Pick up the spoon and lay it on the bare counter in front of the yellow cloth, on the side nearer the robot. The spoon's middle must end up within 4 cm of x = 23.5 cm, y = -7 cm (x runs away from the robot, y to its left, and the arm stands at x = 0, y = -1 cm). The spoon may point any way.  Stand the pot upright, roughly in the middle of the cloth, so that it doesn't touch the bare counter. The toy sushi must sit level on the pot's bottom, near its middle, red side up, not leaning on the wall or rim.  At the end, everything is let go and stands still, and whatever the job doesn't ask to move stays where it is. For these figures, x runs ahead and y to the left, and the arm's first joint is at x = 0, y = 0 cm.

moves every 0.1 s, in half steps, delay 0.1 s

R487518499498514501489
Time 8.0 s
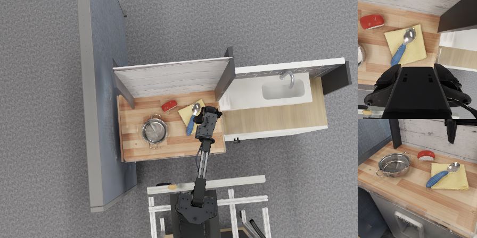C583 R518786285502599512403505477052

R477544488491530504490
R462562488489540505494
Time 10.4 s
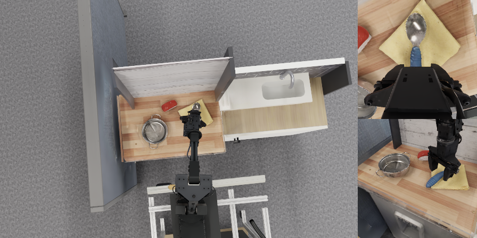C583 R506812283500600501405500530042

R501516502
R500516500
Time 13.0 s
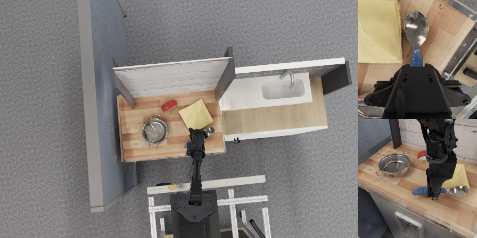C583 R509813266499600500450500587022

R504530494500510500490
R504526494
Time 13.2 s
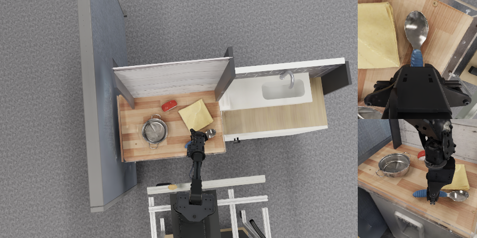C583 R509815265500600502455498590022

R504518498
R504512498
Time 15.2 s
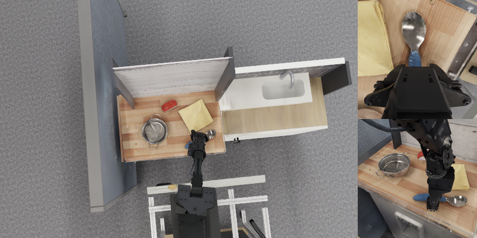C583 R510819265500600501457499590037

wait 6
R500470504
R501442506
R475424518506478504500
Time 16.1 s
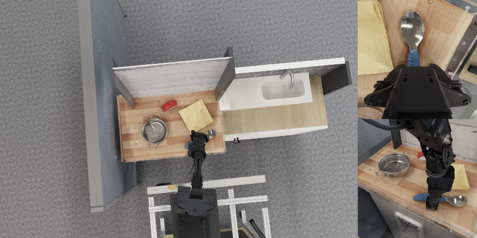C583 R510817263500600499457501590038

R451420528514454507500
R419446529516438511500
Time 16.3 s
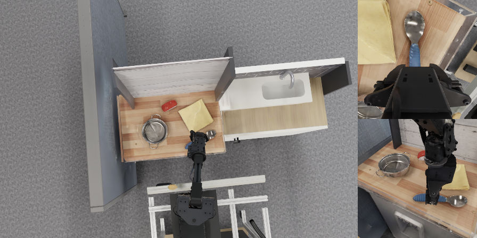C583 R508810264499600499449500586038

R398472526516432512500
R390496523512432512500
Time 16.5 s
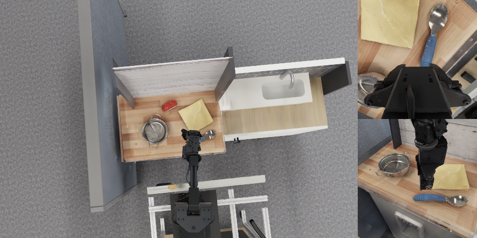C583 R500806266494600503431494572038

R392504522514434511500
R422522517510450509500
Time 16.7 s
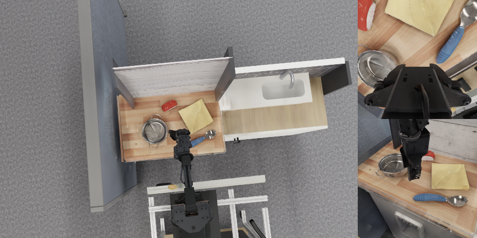C583 R492805267490599504420490559038

R452540510504468505500
R481528506501486502500
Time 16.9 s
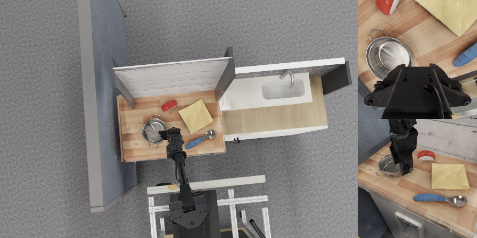C583 R483807269485599506410484540038

R491510504
R496500506
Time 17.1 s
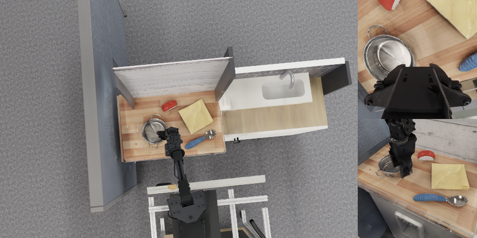C583 R482810269485599505408484537038

R496500506
R496500506
R496498506
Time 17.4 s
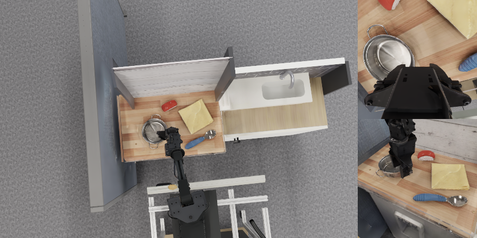C583 R482810269485599505408484536038

R497498503
hold
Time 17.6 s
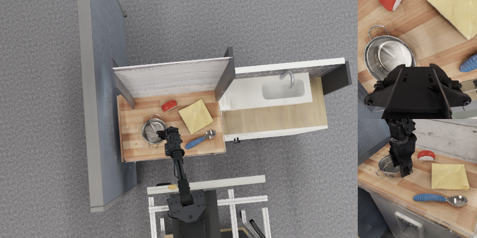C583 R482810269485599505408484536038

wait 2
R495512504
R494522505
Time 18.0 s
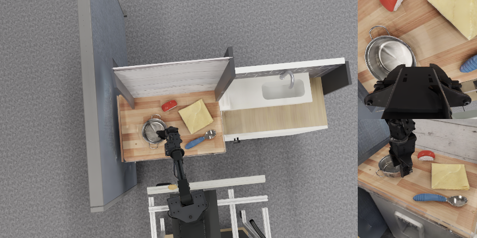C583 R481810269485599506408483536038

R493526503
R496516502
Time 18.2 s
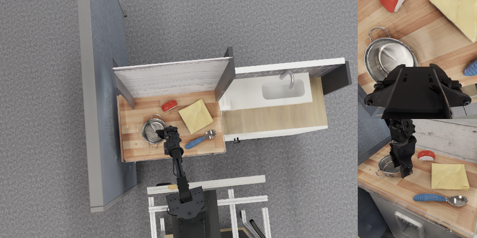C583 R481812270484599506408483536038

R497514499
R498514501
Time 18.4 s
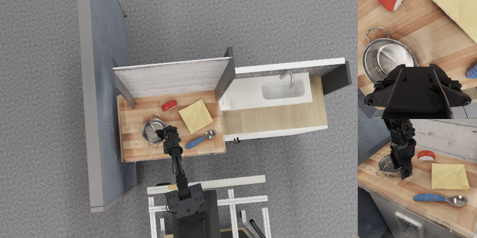C583 R480814270484599506408483536038

R498514501
R499516498
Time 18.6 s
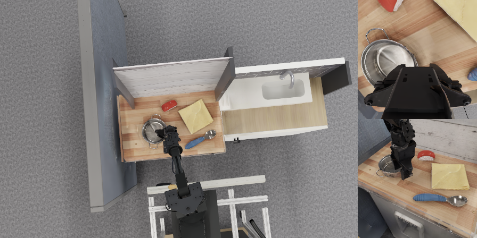C583 R480815271484599506408483536038

R499516498
R499514498
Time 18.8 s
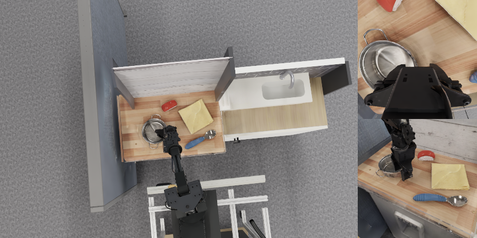C583 R480816271484599506408483536038

R498508496498500501462
R499502498500500500462
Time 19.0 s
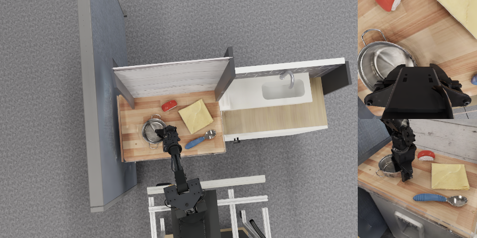C583 R480817271484599506408483536031

R501500497500500500476
R503502497500500500494
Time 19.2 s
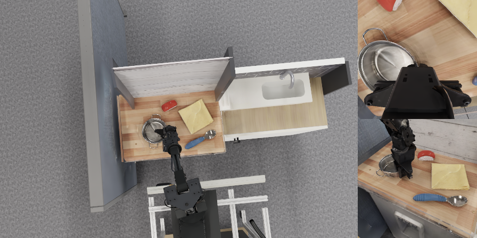C583 R479817271484598507408483536006

R503502497498500501494
R501500497500500500494
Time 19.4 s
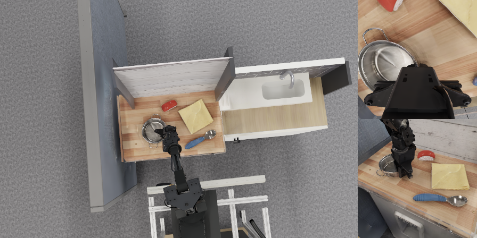C583 R479817271484598507408482535006

hold
hold
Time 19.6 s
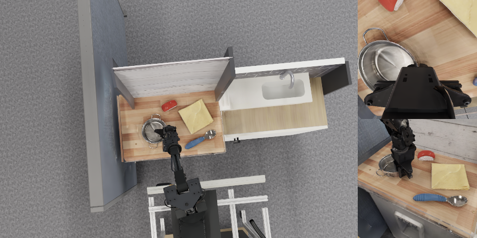C583 R479817271484598507408482535006

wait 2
R502472504
R499444507
R524426515
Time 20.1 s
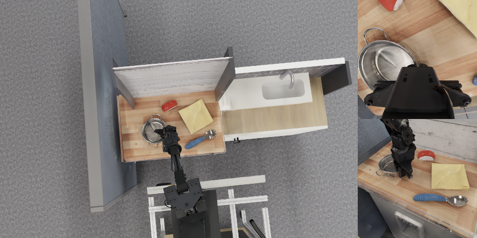C583 R479816271484599505408483535006

R550410535
R594440544
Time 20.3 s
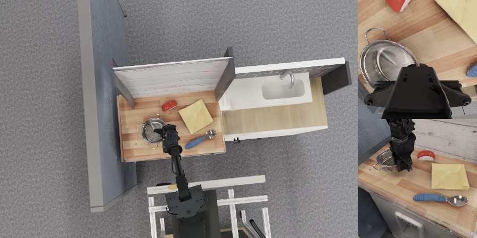C583 R481809272484599504407483534006

R624472548504506500494
R638492546500508500495
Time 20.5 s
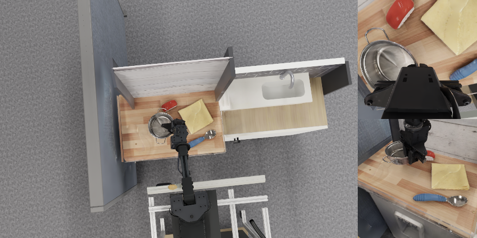C583 R490803277484598507407482532006

R640498543498508501495
R625520536498508501495
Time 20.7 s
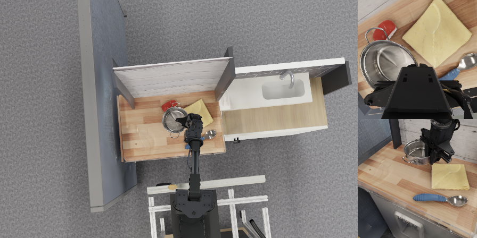C583 R503802282484598508407482532006

R610538532498508501495
R566552515
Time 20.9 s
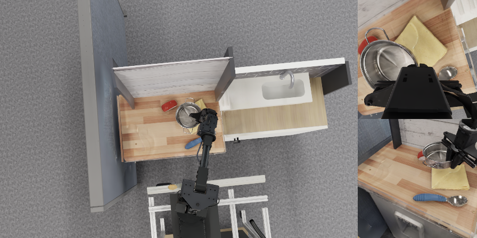C583 R514804285485598508407483533006

R525556502
R502542495
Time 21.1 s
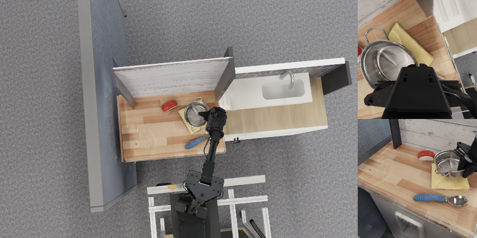C583 R521809286485599507408483535006

R498528495
R498518495
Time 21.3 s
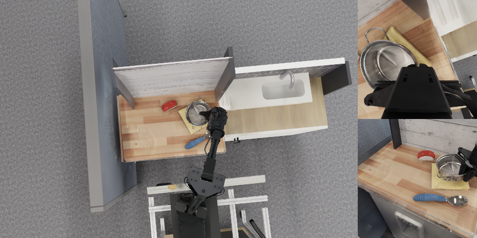C583 R521811287485599508408483536006

R497514493
R498506496
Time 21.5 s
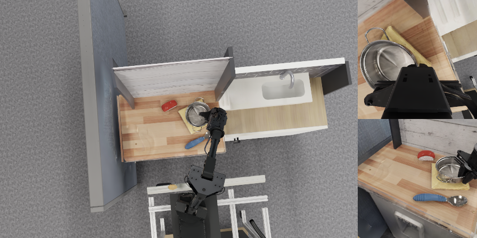C583 R521814287485599507408483536006

hold
hold
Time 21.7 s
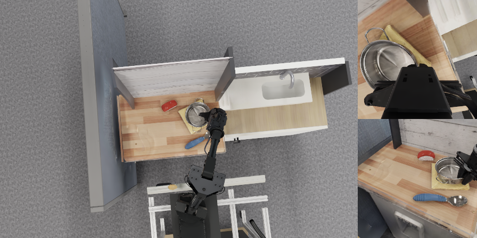C583 R521814286485599507408483536006

hold
R497500499500500500525
R497500499500500500525
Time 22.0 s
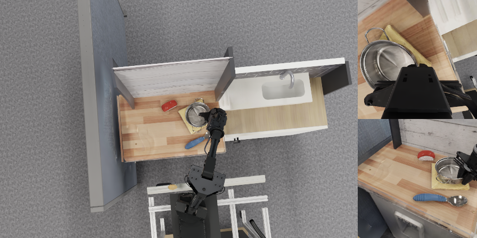C583 R521814286485599507408483536009

R499500498500500500518
hold
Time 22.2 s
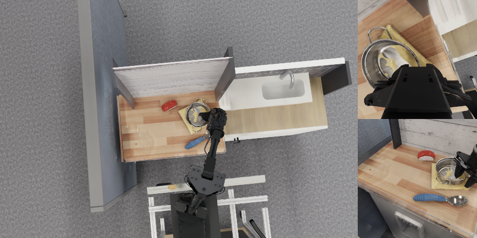C583 R521814286485599507408483536028

hold
hold
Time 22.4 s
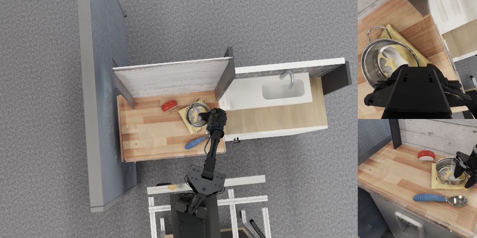C583 R521814286485599507408483536029

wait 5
R505474502
R509450505
R479438516506514495520
R446436526515530489520
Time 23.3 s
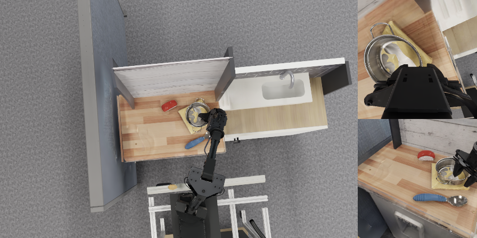C583 R520811286484599506409483539033

R404458530519536485512
R376480531522540481500
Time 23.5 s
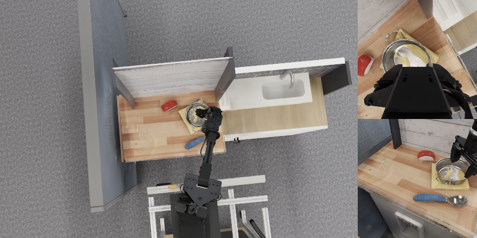C583 R515805289490599514416484552048

R365494525520540480500
R362496524521538482500
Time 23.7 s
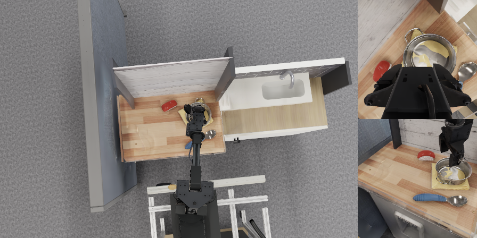C583 R504804292500598521427486566049

R377504524519532485500
R393514526515526485500
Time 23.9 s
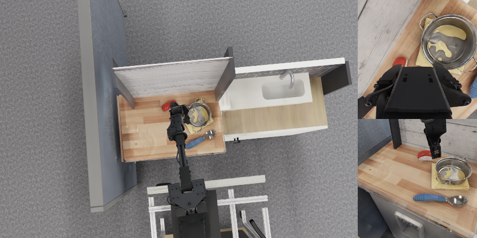C583 R492803294510596527438484577049

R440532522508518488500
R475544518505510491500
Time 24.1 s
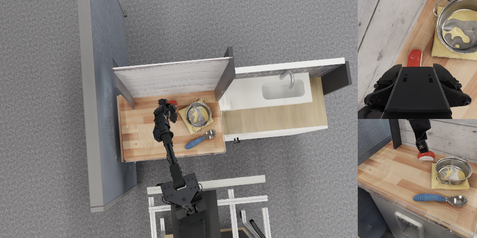C583 R482805297516593533445481581049

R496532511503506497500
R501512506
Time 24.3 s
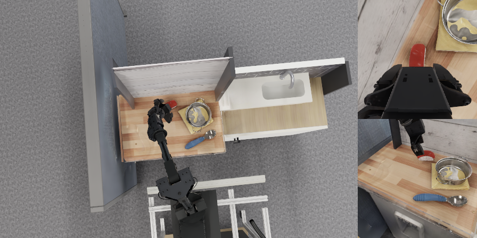C583 R480809297520593532447483583049

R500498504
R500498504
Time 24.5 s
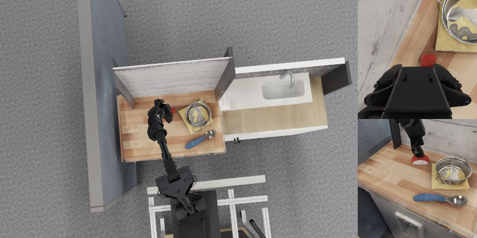C583 R480810297520593531447483583049

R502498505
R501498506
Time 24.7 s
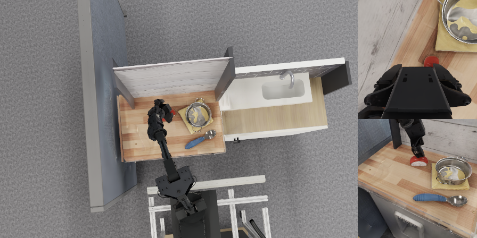C583 R480810297520593531447483583049

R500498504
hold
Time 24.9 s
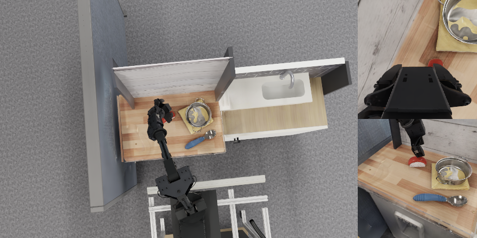C583 R480810298520593532447483583049

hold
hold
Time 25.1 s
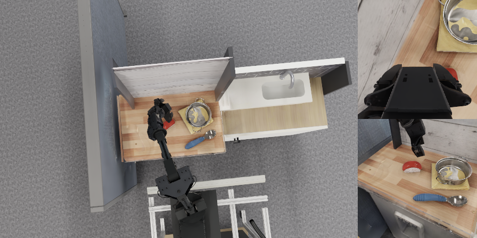C583 R480809298520593532447483583049

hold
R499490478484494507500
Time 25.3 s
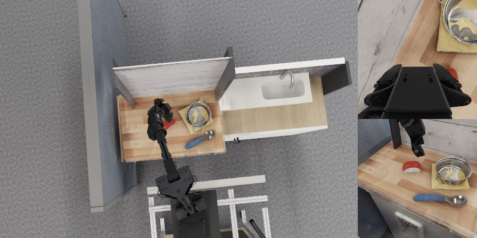C583 R480809298520593532447483583049

R501480458468490516500
R502480446463490521500
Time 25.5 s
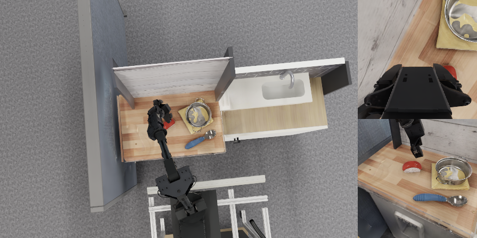C583 R479810295515595525444487582049

R509484441464492523500
R507500447471494519500
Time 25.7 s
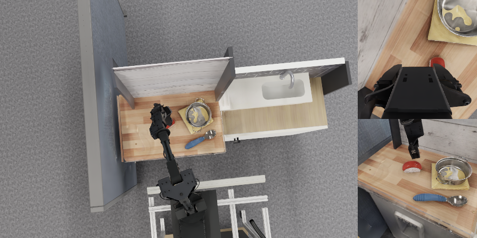C583 R479808290507599514441493580049

R508512455480496513500
R507510471487500506500
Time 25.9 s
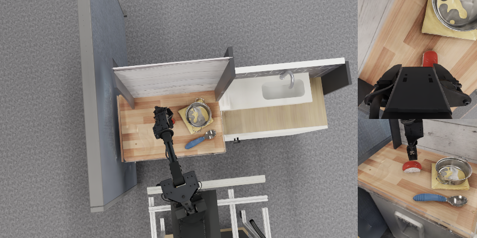C583 R479808286501600506439496579049

R502500486
R502496495
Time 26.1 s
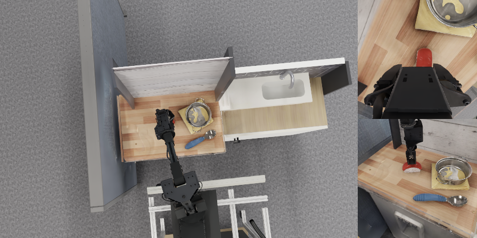C583 R480810284500600503439498579049

R502496495
R502496495
R502496495
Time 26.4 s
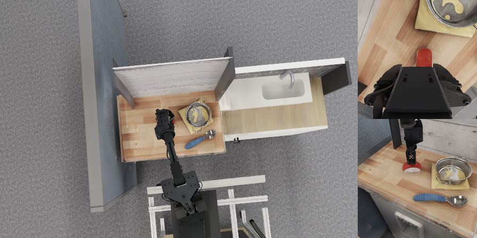C583 R480809284500600503439498579049

R500498496
hold
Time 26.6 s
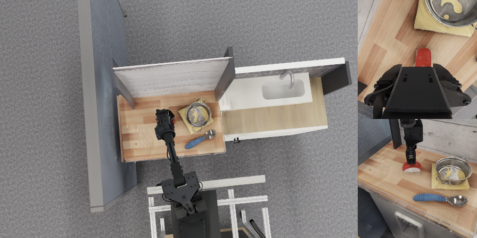C583 R480809284500600502439498579049

hold
hold
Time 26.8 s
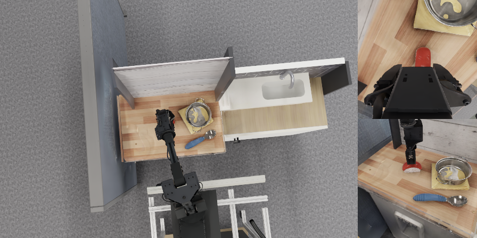C583 R480809284500600502439498579049

R502514495
R505526491
R505530491
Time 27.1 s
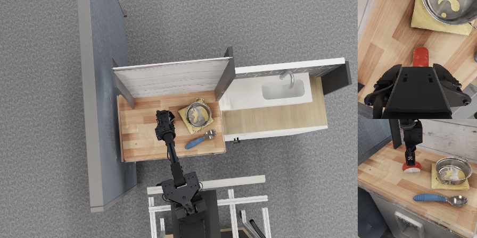C583 R480810283500600501439499580049

R501520497
R500516500
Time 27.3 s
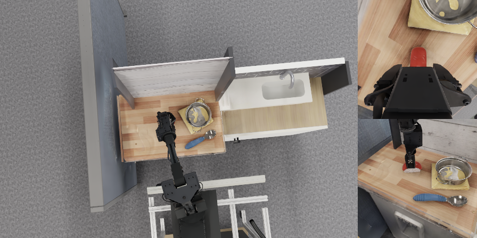C583 R481811282500600501440499580049

R501520502
R500522500
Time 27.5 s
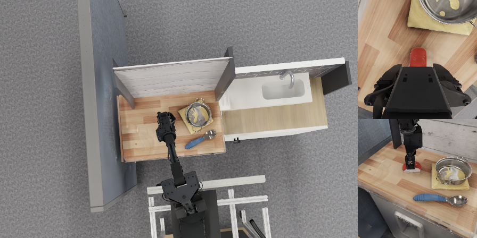C583 R481812282500600501440499580049

R500522500
R500522500
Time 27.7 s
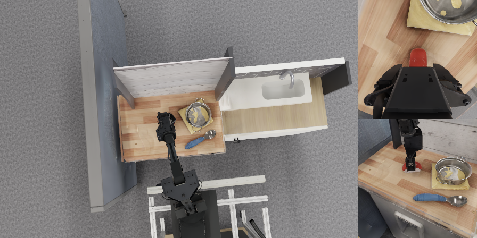C583 R481814282500600501440499580049

R500522500
R499516498
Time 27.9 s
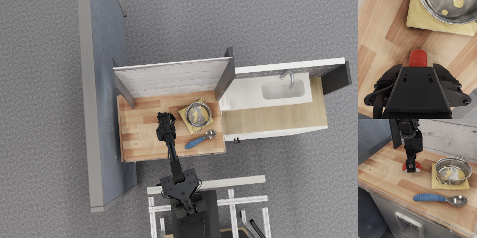C583 R481816282500600501440499580049

R500510500500498500460
R500506500500498500460
